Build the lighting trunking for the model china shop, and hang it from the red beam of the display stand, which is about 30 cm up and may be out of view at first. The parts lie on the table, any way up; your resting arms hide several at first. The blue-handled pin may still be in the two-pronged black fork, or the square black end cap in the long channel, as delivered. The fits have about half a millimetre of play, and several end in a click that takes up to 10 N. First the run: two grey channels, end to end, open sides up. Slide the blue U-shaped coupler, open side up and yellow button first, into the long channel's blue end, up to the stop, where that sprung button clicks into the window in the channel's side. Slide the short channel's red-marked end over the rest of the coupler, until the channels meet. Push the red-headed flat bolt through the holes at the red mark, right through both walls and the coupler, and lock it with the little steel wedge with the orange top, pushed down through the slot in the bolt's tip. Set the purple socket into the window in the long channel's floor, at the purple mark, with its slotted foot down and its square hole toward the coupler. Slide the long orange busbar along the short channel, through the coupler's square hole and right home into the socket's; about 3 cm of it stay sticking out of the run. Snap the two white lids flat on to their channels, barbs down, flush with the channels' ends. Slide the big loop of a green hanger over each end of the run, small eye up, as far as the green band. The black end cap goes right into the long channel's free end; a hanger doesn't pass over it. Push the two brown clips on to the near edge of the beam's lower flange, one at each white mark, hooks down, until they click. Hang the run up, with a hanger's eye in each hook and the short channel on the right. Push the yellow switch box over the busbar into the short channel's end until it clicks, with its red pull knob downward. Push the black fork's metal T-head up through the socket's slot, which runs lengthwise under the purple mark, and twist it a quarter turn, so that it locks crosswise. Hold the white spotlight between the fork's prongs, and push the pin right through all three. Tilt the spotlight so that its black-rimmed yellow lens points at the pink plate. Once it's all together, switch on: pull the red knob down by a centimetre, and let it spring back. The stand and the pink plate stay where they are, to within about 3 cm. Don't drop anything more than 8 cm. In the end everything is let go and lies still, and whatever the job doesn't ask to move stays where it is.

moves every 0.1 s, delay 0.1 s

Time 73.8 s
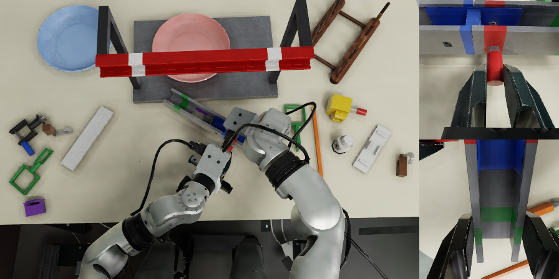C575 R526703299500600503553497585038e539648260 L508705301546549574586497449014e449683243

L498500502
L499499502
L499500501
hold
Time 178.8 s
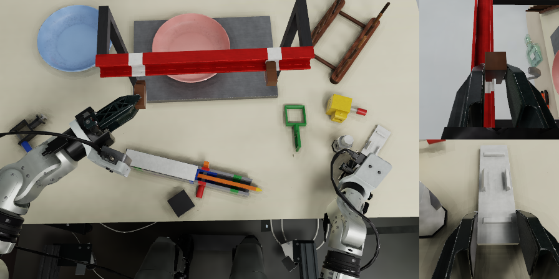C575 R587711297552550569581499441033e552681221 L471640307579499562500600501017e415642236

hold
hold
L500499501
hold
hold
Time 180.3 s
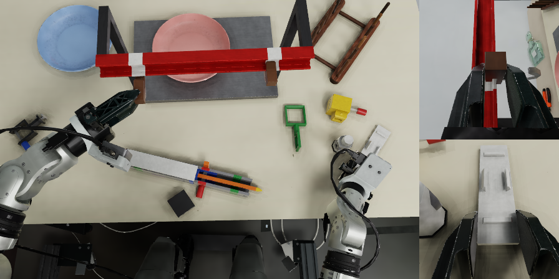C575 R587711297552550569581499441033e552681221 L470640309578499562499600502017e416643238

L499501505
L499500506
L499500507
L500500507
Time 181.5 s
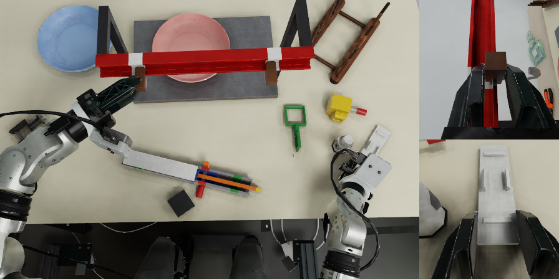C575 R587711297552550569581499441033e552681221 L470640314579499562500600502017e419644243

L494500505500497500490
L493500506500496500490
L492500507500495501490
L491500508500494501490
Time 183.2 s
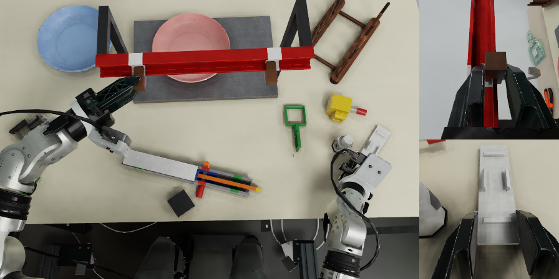C575 R587711297552550569581499441034e552681221 L470640315578500562499600502022e419644243

L499500500500500500526
L501500499500501500507
hold
hold
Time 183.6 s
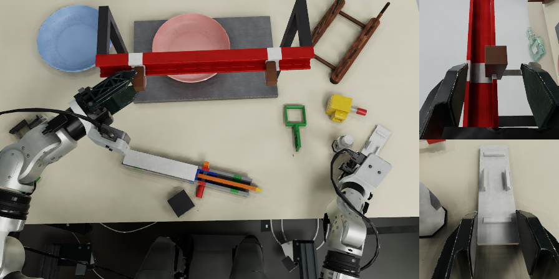C575 R587711297552550569581499441034e552681221 L469640315578500563499600502048e419644243

hold
R500494500 L497499497
R500487500 L494498494
R500479503501499499490 L491497492
R502472506503498498490 L490497492
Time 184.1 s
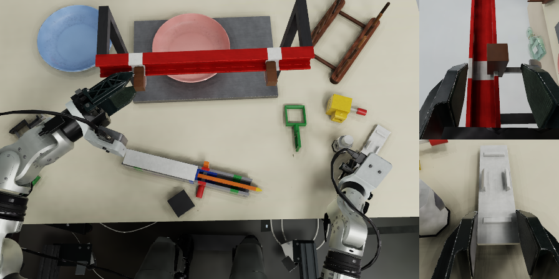C575 R587708297551551569581499441034e553681221 L467639314578500563498600502048e418644241

R502459513506495496490 L495501490500502499500
R501445519509492495490 L498505489500503499500
R494435526512486496490 L505513486501506500500
R486432530512480498490 L509518485501508501500
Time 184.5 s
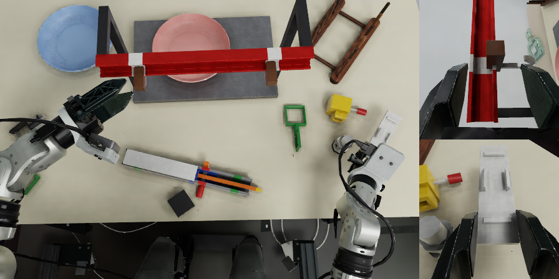C575 R587692303547542578586499448034e557677224 L466641310580499561500600502048e417644239

R469444529509472504490 L516528482502512502500
R456458526505466509490 L522535479502515502500
R443481515498464516490 L526542478502517503500
R440495507494465519490 L526544479502517503500
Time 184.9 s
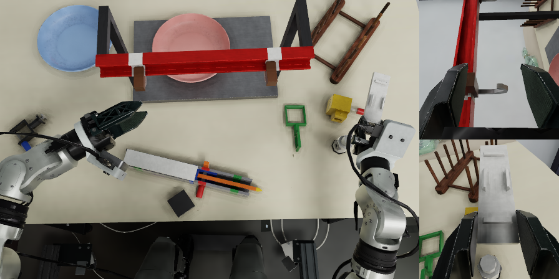C575 R574676313512537592598509484034e562669228 L474651303589498546500600505048e418648240

R438504497490466523490 L526544480502516503500
R440505492490468524490 L527546480502516504500
R441506485488470526490 L527545480502516504500
R441506481488471527490 L527545481502516504500
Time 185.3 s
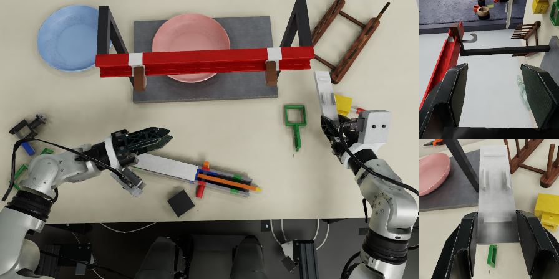C575 R551678311465544582591537520034e564665232 L484665296596498527500600509048e422655245

R444506475486473529490 L523543483502515504500
R446506472485475530490 L521541483501514504500
R448504470483477531490 L516533486501511504500
R449503470483478532490 L513526489501509503500
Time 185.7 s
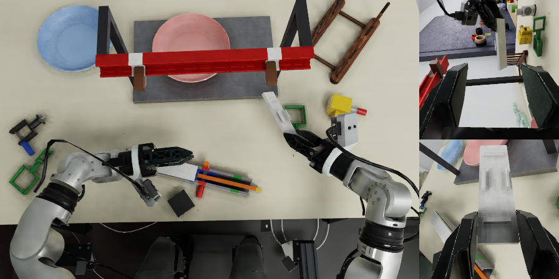C575 R532681301428538558564569535034e562665234 L492677290599500511499599511048e428661249

R452502469482479532490 L508517493501505502500
R454502468481481532490 L504510496500503502500
R461500469480484530490 L501504498
R465498471481486529490 L501504497
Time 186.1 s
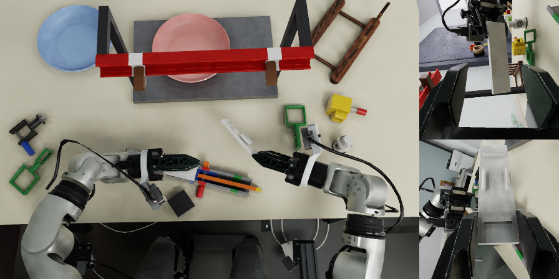C575 R515683290407517532526593527034e559668237 L494681289600501507498599512048e430663250

R474497476484489524490 L501502497
R478498480486491520490 L501502497
R488497489492495512490e498500502 L501502498
R495496496496498507490e501497502 L501502499
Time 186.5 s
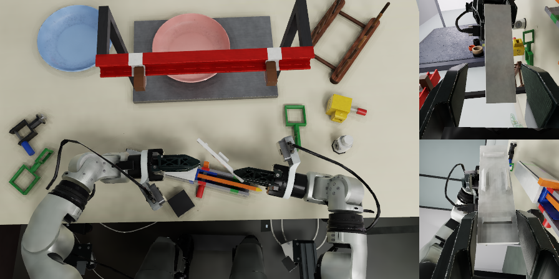C575 R507684283402500520502599512034e556671237 L494681288600502506498599512048e430663250

R500495501499500503490
R500494503500500503490
R501494503
R501494503
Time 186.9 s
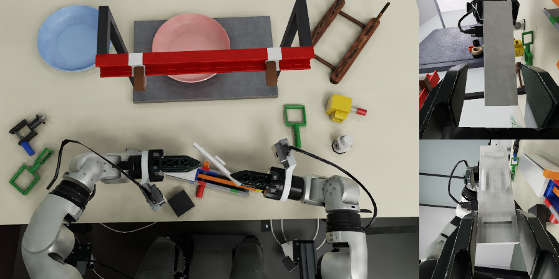C575 R507683282402498519500599511034e556671238 L495681288600502506498599511048e430663250

R501496502
R501497502
R501498501
hold
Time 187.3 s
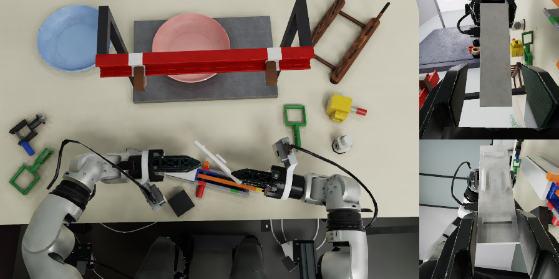C575 R507682283402497519499599511034e556670238 L495681288600502506498599511048e430663250

hold
hold
L509501499500500500522
L519502499500500500522
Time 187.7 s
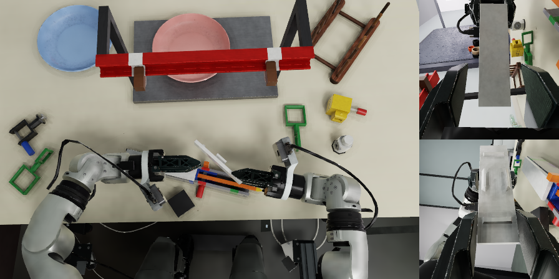C575 R507682283402497519499599511034e556670238 L495682288600503505497599511057e431663251

L523500499500500499512
L520499500
L515499501
L513499501
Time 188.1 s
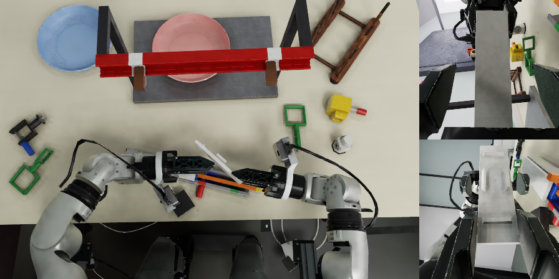C575 R507682283402497519499599511034e556670238 L502682288600503505497599511069e433665251

L508499501
L504498501
L501498501
L500498501
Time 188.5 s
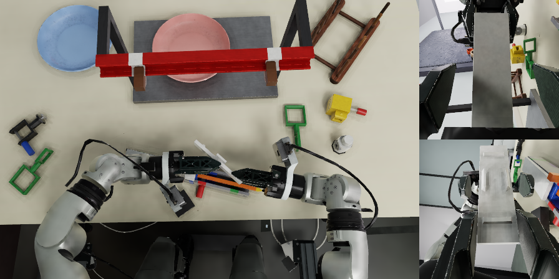C575 R507682283402497519499599511034e556670238 L504682288600503505497599511069e434665252

L500498500
L500498500
L500498500
hold
L500499500500499500460
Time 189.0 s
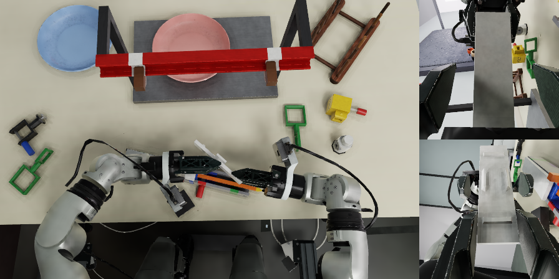C575 R507682283402497519499599511034e556670238 L504682288600502505497599511069e434665252

L500500500500499500460
L500500500500500500460
L500501500500500500463
L500501500500500500467
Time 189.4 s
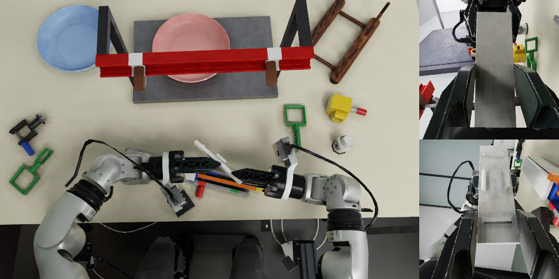C575 R507682283402497519499599511034e556670238 L504682288600502505497599511034e434665252

L500500501500500500467
L500500500500500500467
hold
hold
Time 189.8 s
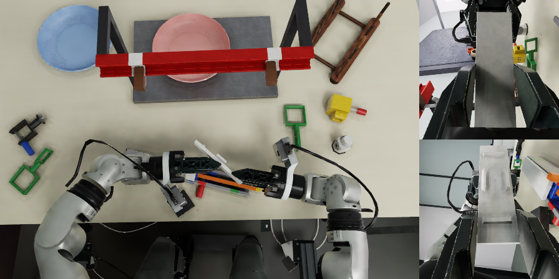C575 R507682283402497519499599511034e556670238 L505682288600502505497599511034e434665252

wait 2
R499500500500500500526
R499500500500500500526
R500500500500500500523
R499501500500500500505
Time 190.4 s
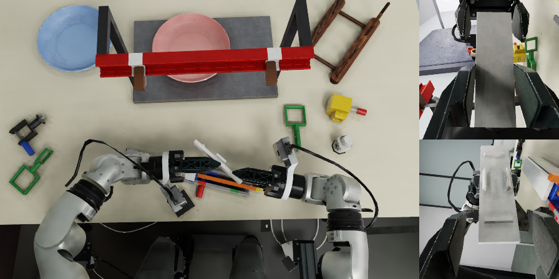C575 R507682283402497520499599512058e556670238 L504682288600502506497599511034e434665252

hold
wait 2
L502496512499494500490
L503492523497488500490
L505485543492477501490
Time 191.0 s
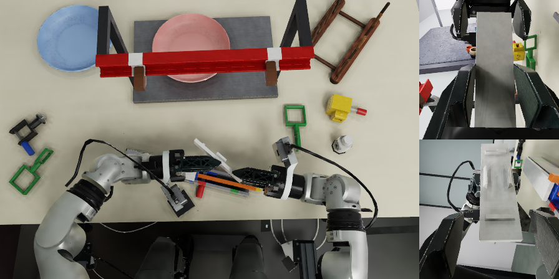C575 R507682283402496520499599512058e556670238 L505681291599503512495599510034e435665252

L507481555488470502490
R505500499 L505486556480468503490
R509499498 L501492551474470504490
R512499498 L498501535468475505490
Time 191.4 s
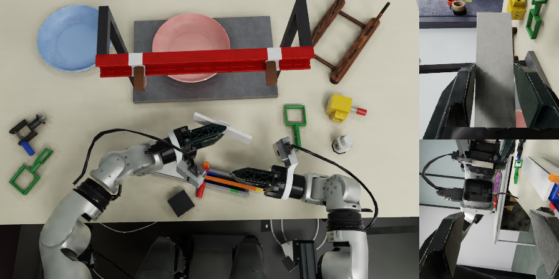C575 R508682282402496519499599512058e557669238 L506679309589515544490599486034e437666253

R513499498e510489499 L498509521464480505490
R514499497500501498500e511488497 L499515504462486505490
R514496497501501499500 L501518494460490505490
R516495495504503497500 L503518479460495505490
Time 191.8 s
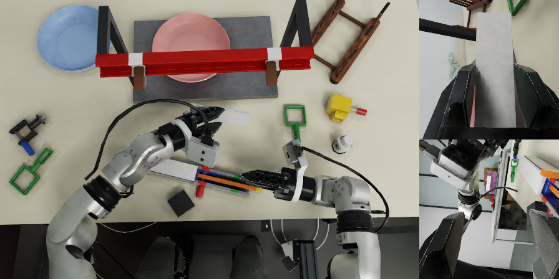C575 R513682281402499520501599512058e561667235 L505685313576544548489581442034e439665255

R521496492506505493500 L505517470459498505490
R525496490509508489500 L506515459459502505490
R524493491512509487500 L506512454459504505490
R521492492513509487500 L507510450460506504490
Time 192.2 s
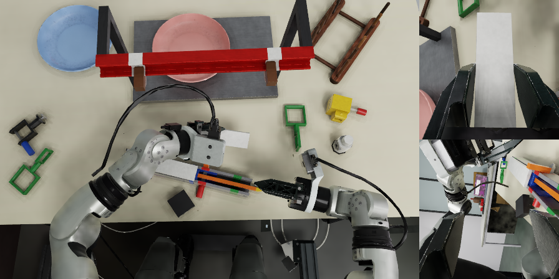C575 R521684277405510528515597516058e565664228 L506693300571567519485541410034e441664256

R519490494514509488500 L507509448462507504490
R516491496513508489500 L505513458471506503490
R515492497511507490500 L504516468479504502490
R509492500508504494500 L503512484489502501490
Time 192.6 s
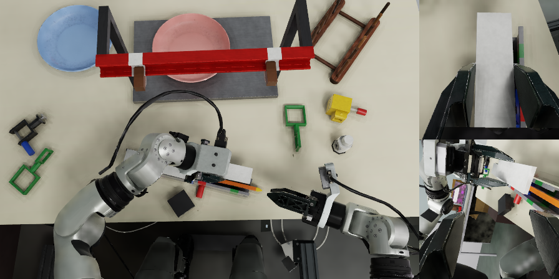C575 R527683273410520538531592526058e569662218 L507697284569571487478504403034e443663257

R505493502505502497500 L501507494495501501490
R503495503
R503497502
R503498501
